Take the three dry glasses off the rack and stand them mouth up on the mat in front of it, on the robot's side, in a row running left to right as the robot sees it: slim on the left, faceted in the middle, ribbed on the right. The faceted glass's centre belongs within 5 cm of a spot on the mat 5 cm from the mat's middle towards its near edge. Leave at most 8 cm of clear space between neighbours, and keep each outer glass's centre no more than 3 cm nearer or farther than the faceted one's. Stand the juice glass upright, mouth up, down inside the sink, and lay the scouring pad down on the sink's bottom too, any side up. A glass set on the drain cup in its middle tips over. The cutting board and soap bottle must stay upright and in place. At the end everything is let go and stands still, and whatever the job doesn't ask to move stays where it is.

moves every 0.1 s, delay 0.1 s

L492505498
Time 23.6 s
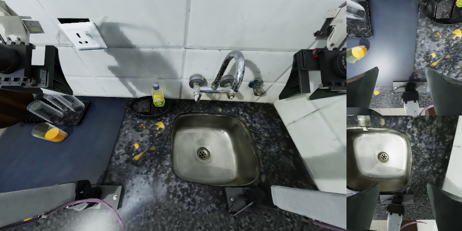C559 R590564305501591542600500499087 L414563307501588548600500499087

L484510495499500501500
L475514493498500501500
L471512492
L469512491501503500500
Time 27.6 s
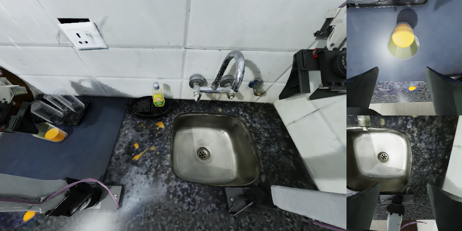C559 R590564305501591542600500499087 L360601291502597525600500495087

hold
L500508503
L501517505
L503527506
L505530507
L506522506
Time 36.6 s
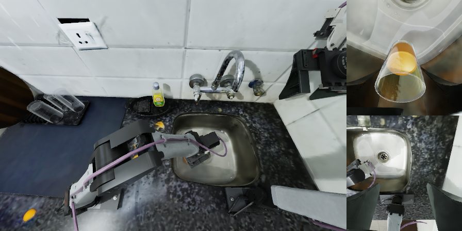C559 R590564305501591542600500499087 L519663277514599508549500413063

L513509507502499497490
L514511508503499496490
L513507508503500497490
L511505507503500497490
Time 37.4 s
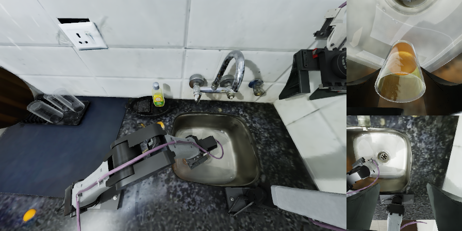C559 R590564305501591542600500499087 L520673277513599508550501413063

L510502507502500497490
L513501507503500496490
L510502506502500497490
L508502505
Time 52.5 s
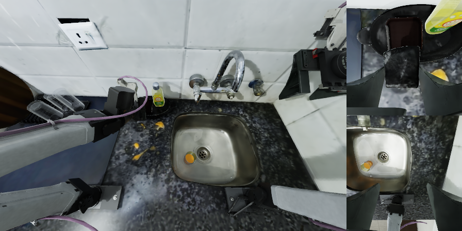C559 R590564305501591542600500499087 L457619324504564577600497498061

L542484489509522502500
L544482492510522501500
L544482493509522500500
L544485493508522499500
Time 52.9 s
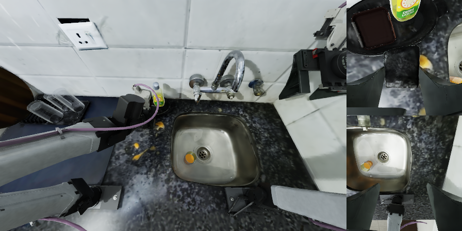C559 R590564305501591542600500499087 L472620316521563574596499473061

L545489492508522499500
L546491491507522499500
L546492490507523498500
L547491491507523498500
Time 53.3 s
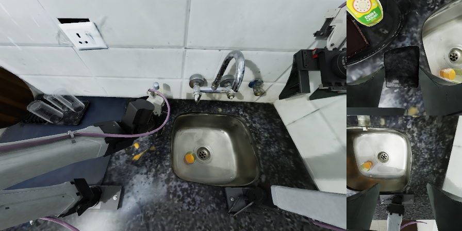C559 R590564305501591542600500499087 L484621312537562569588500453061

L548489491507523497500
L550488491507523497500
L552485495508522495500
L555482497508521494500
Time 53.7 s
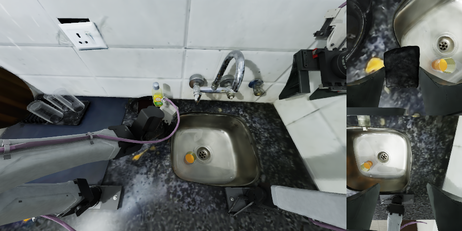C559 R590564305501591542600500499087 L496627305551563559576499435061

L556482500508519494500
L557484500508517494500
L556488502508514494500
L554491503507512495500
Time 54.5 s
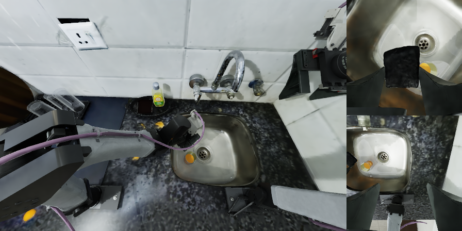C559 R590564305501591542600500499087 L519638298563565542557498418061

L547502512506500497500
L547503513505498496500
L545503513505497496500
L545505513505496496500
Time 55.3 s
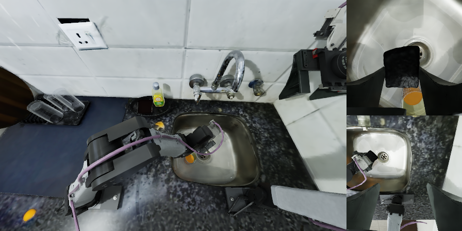C559 R590564305501591542600500499087 L539658297559571538555499417061

L545507511504496497500
L546507511504496497500
L546508510504496497500
L546508510504496496500
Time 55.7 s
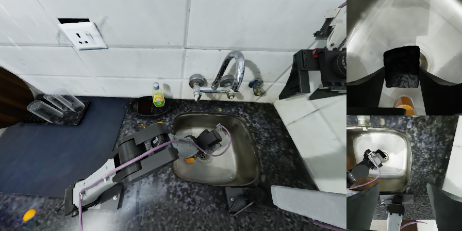C559 R590564305501591542600500499087 L549668297555574538557500418061

L545508511504496496500
L543507511503496496500
L535498511504496495500
L531496513505497494500
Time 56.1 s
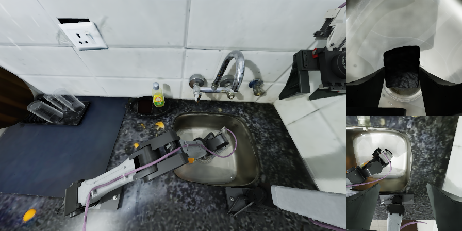C559 R590564305501591542600500499087 L559680297551577538559500419061

L529494514505498494500
L529495514505498494500
L523492511505498495500
L521490511505499495500
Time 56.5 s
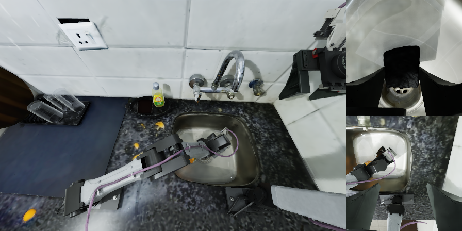C559 R590564305501591542600500499087 L563685298551577538560500420061

L521488512506499495500
L522487512506499494500
L518491511505499495500
L516491509505499496500
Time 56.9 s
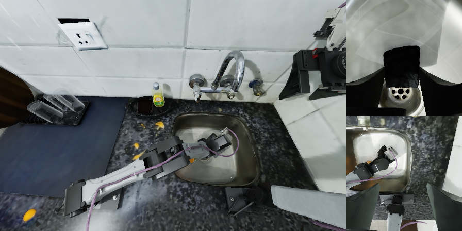C559 R590564305501591542600500499087 L565687299551577539561500420061

L515494509505500496500
L515496509504500496500
L513497508504500497500
L510498507504500497500
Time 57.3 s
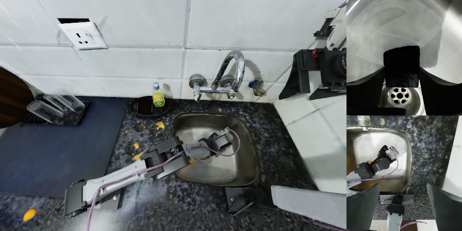C559 R590564305501591542600500499087 L567687300552576540561500421061

L509497506504500498500
L508497506504500498500
L508497506504500498500
L507497505504500498500
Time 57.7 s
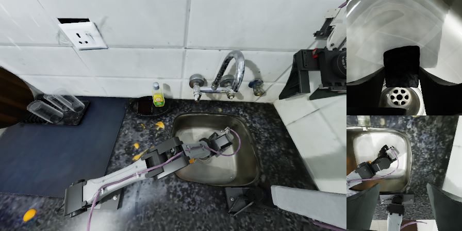C559 R590564305501591542600500499087 L568687300552575540561500421061

L506498504503500498500
L504498503
L503498502
L502499501
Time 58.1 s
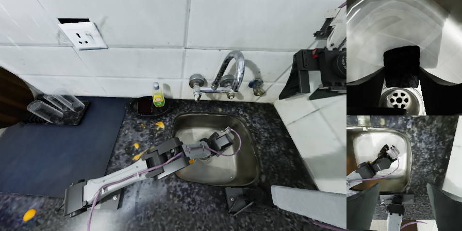C559 R590564305501591542600500499087 L569687301553574542561500421061

L501499501
hold
hold
hold
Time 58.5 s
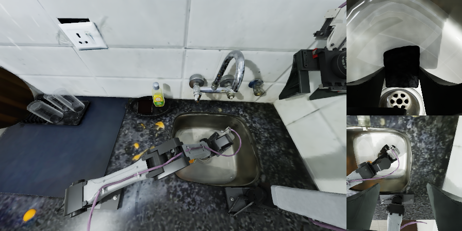C559 R590564305501591542600500499087 L569687301554573542561501421061

hold
L500499500500500500517
L500499500500500500517
L497490498500500500512
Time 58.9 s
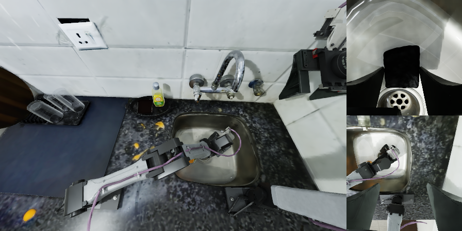C559 R590564305501591542600500499087 L569687301554573542561501421071

L495479496
L491470494
L491459493
L492447495501499498508
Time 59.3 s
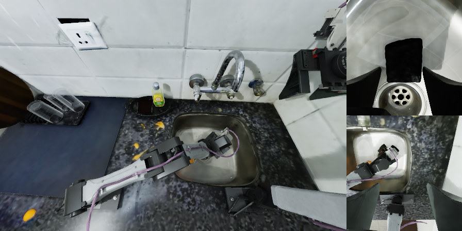C559 R590564305501591542600500499087 L565687300552575541561502421077

L494434497503498495508
L494425502505496491505
L492422505506494489500
L486427506506492489500
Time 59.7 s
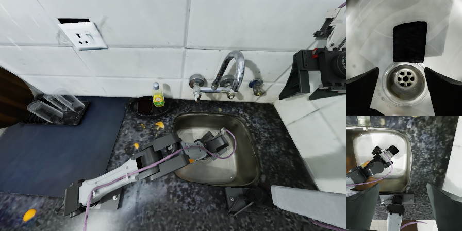C559 R590564305501591542600500499087 L558679297550576542562503421085

L481435506506491490500
L477440506506490491500
L475441507506490491500
L475440508506489491500
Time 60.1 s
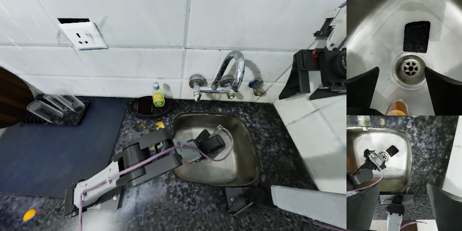C559 R590564305501591542600500499087 L551669297552571548566503425085

L475438510506489490500
L474439511506488490500
L472440512506488490500
L470442513506488490500
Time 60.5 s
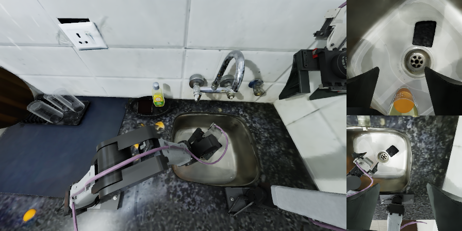C559 R590564305501591542600500499087 L542659296551566555571504429085

L469443513507488490500
L468444512507488490500
L467446512507488491500
L465448512507487491500
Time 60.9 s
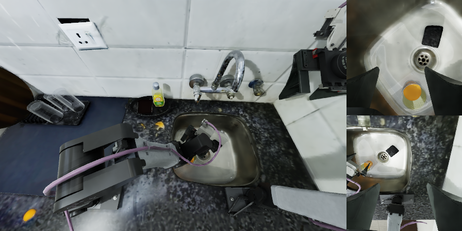C559 R590564305501591542600500499087 L532648298549561562576504436085

L463450512507487491500
L461453512506486491500
L460455512506486492500
L458458512506486492500
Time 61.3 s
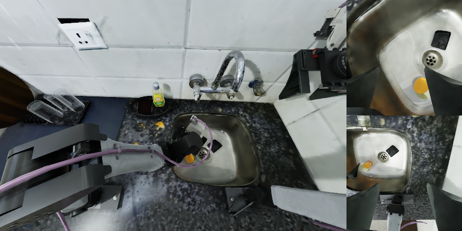C559 R590564305501591542600500499087 L521639299545556570582505443085

L456462512506485492500
L455466512506485493500
L454469511506485493500
L454471511506484493500
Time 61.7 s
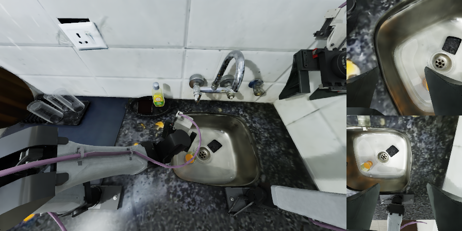C559 R590564305501591542600500499087 L507631302537551578589505454085

L453473511506484493500
L452475511506484493500
L451477511505484494500
L451479510505484494500
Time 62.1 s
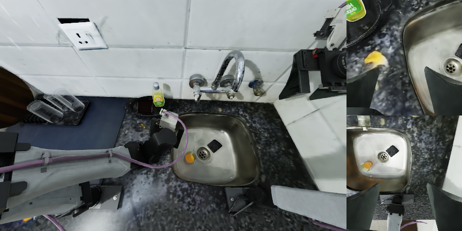C559 R590564305501591542600500499087 L494627304528547584594505466085

L452480509505484494500
L450482508505484495500
L450483508505484496500
L449484507505484496500
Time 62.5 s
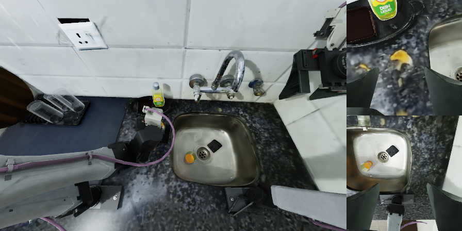C559 R590564305501591542600500499087 L482624307518543588597504478085

L449485506505485497500
L449486505504485497500
L450487504504485498500
L450487504504486498500
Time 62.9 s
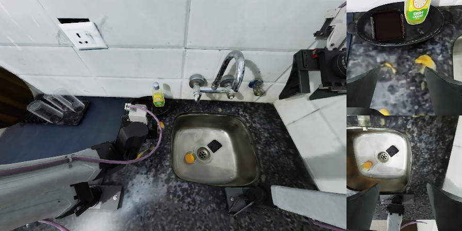C559 R590564305501591542600500499087 L466621311504540592600503494085

L450488503505486498500
L450489503505486499500
L451489502504487500500
L451488503504487500500
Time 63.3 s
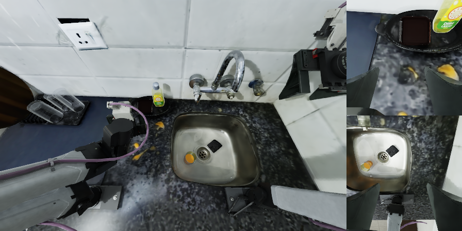C559 R590564305501591542600500499087 L451619313491537592600502509085

L452488502505488500500
L454491501504489501500
L456492501503490500500
L457490502504490500500
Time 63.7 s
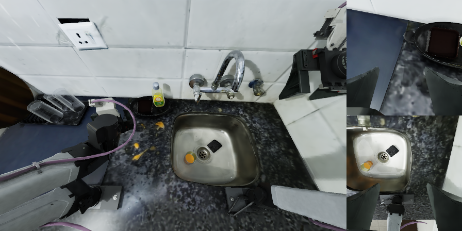C559 R590564305501591542600500499087 L436616315476534591597503525085

L458489502504490500500
L459491501504491500500
L459491501504491500500
L459490501504491500500
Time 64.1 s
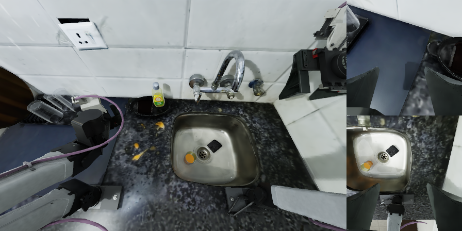C559 R590564305501591542600500499087 L421614318463531587592502539085

L460491501504492501500
L461491502504492501500
L461493503503492501500
L461493503502491502500
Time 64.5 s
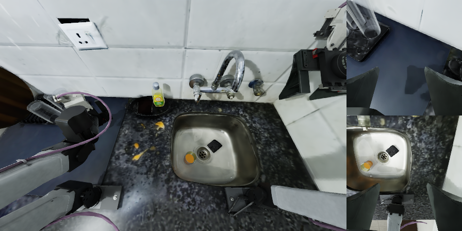C559 R590564305501591542600500499087 L409612319452528583587501549085

L461489505503491502500
L460484508505491502500
L460479510507491502500
L474481508505495501500
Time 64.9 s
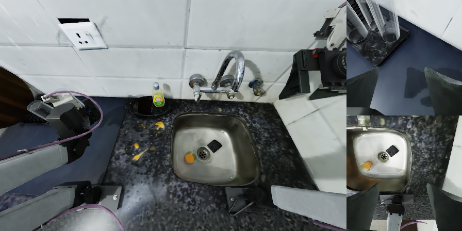C559 R590564305501591542600500499087 L395614319441528576579503561085

L477482508505496501500
L477482509505496501500
L475484509505495502500
L482483508505497502500
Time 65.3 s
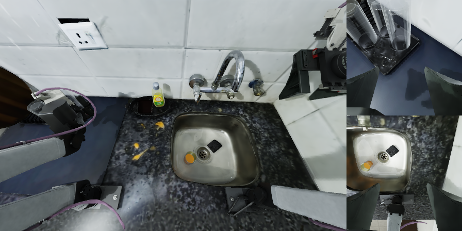C559 R590564305501591542600500499087 L385612321434526570574503568085

L485484508505498501500
L487484508505499501500
L487484509505499501500
L488484509505500501500
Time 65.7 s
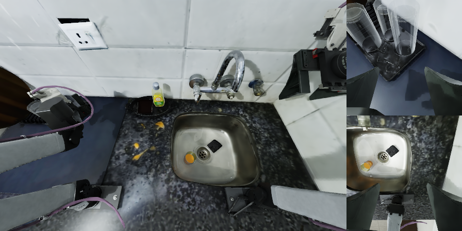C559 R590564305501591542600500499087 L381612323432526568571503570085

L489484508505500501500
L490484508505500501500
L491485509505500501500
L492485510505501501500
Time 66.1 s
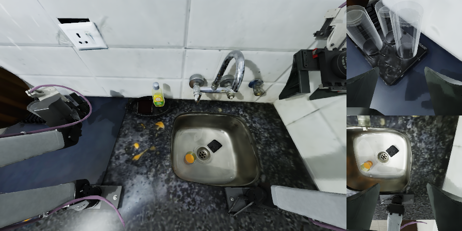C559 R590564305501591542600500499087 L378613324431526567570503571085

L493485507505501501500
L495484505504501502500
L496484505505501502500
L497484505505501501500
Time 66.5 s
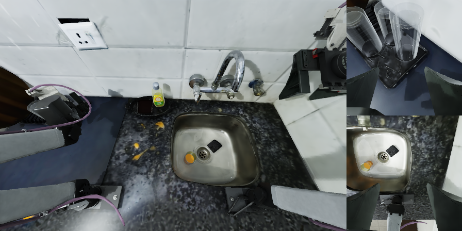C559 R590564305501591542600500499087 L377613325431525568570503571085

L497485504504500501500
L497485503504500501500
L497487502504500501500
L498489501
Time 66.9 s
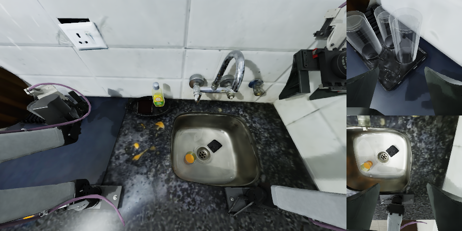C559 R590564305501591542600500499087 L376612326431524568571502571085

L499490501
L500492501
L500495500
hold
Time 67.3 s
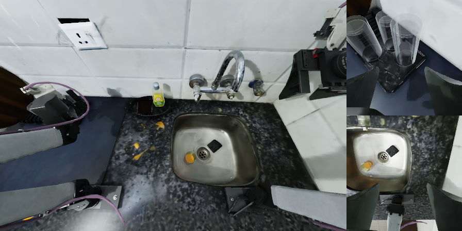C559 R590564305501591542600500499087 L376609327431522569571501571085

hold
hold
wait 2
L496503508
L491504516
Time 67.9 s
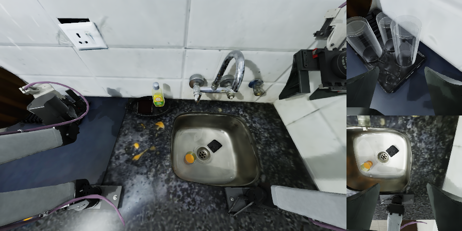C559 R590564305501591542600500499087 L376609327431521569571501571085

L484508525
L481515527
L487515519497501499500
L489514516497501499500
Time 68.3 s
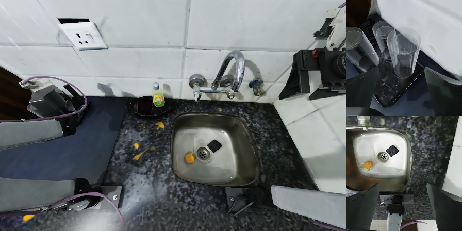C559 R590564305501591542600500499087 L370609334430520568570500572085

L489513515
L487515516
L490515512
L492513510
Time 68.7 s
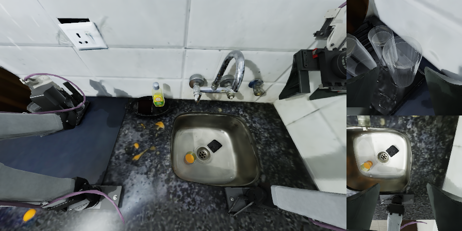C559 R590564305501591542600500499087 L366610338430521568570500572085

L494512509
L494512509
L494513508
L496513506
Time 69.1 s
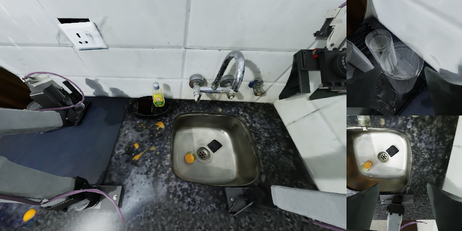C559 R590564305501591542600500499087 L364610341430521569570500571085

L496513506
L496514507
L496513506
L498513504
